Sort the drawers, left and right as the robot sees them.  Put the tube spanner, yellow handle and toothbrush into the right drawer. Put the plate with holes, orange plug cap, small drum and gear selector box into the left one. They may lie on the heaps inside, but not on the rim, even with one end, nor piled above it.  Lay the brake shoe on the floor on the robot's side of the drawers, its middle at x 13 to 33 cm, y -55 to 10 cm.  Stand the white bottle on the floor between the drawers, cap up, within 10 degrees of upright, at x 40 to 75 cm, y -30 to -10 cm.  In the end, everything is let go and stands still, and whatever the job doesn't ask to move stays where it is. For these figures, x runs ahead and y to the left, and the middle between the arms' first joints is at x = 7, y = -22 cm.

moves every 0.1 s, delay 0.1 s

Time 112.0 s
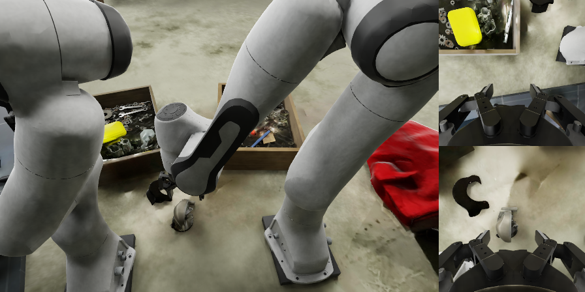C546 R474677361500600501600500490085e553534337 L361638395508600494531492405070e446540327

R494516491 L482502487503488506500
R496515493 L483503487503488505500
R497513495500500500500 L485503487503489504500
R498512496 L487504488502490504500
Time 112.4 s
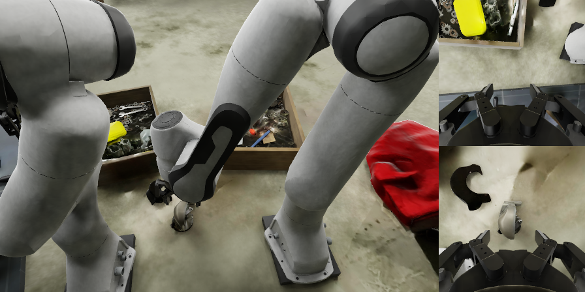C546 R472681358500600499600500491085e548534340 L356637394504600497537496407070e447540327

R498511497 L488504489502490503500
R499511497 L489504489502490504500
R499510498 L489504489502491503500
R499508499 L492504489502492503500
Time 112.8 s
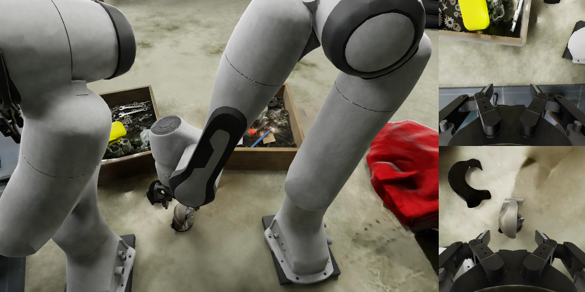C546 R471683356500600499600500491085e546534341 L353637393502600499541498409070e447540328

R500506501 L494504490501493502500
R500504503 L496505491501493502500
R501504503 L497505491501493502500
R501503504 L497505492501494502500
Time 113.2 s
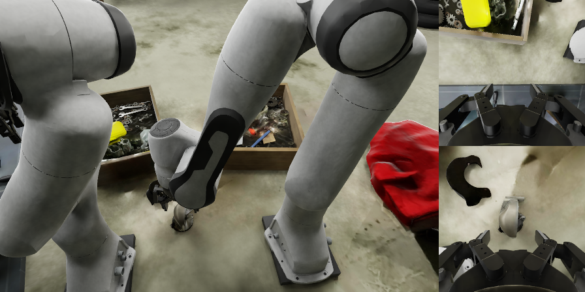C546 R471684355500600499600500491085e544535342 L352637392501600499542499409070e447540328

R502504504 L497505492501494502500
R502503503 L498505492501495501500
R502503503 L500503495501496501500
R502502502 L501502498
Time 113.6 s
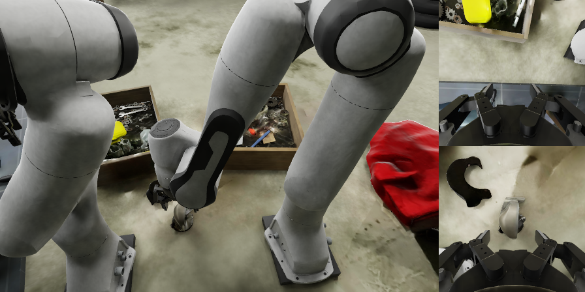C546 R471684356500600500600500491085e544535342 L352638390500600499546499411070e448541328

hold
L501499502
L501499503
L500500503
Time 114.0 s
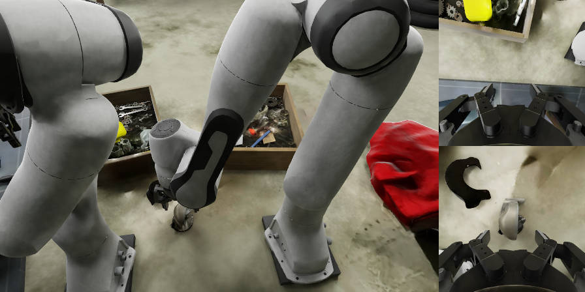C546 R471685356500600499600500491085e543535343 L352638390499600500547500412070e449541328

L500500502
L500500502
L500500502
L500500502
L500500502
L500500502
L500500502
L500500502
L500500502
L500500502
L500500502
L501501502
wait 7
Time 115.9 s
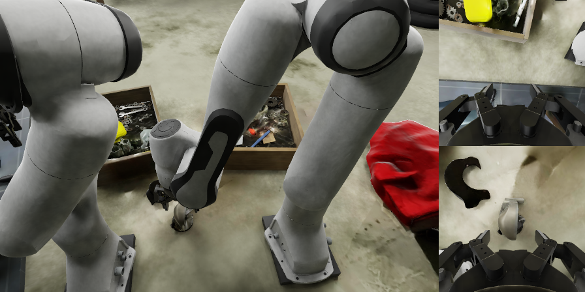C546 R471685356500600500600500491085e543535343 L352638390500600500547500411070e449541328

hold
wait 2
R500502501
R499505502
R499508502500502500500
